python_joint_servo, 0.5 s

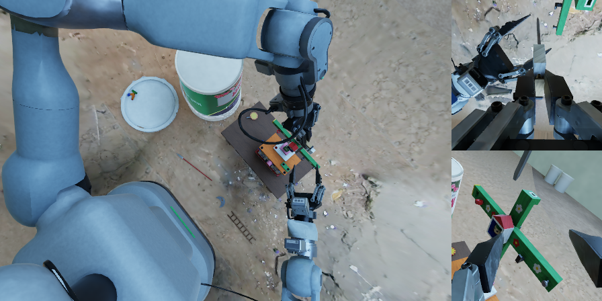R joints -57 20 0 123 27 -2 -1, 489 -114 506, 74 64 -19, 63 -57 52, 64. L joints -64 -63 94 -84 94 -32 -53, 493 -49 621, -5 -58 -81, 99 5 -10, 9. Camera 274 3 1205, 9 11 -99, 77 -64 0
right.servo_j([-1.002, 0.345, -0.006, 2.148, 0.466, -0.029, -0.010])
right.gripper.move(0.064)
left.servo_j([-1.120, -1.100, 1.646, -1.459, 1.642, -0.566, -0.932])
left.gripper.move(0.009)

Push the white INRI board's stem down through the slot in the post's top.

right.gripper.move(0.065)
left.servo_j([-1.140, -1.214, 1.722, -1.308, 1.701, -0.490, -1.009])
left.gripper.move(0.000)
